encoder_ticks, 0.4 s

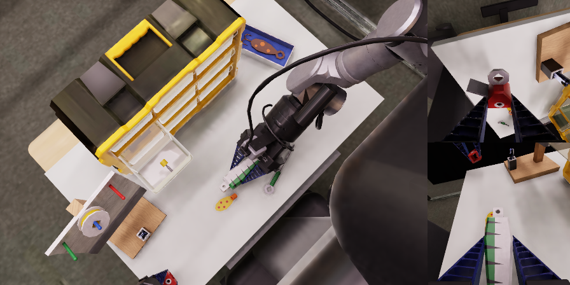R joints -42 -37 99 -60 -2 -34 -51, 209 -37 60, -3 85 -53, 99 -6 -16, 42. L joints 5 66 -49 -103 59 21 -14, 152 254 74, 19 -35 -92, 96 -13 24, 35. Camera 178 82 1016, 14 -14 -98, -71 -71 0
1567,1622,3173,1364,2030,1664,1472,42,2105,2799,1487,875,2720,2292,1886,35

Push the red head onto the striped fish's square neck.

1566,1545,3182,1226,1951,1542,1684,0,2218,2877,1493,766,2611,1998,1997,0
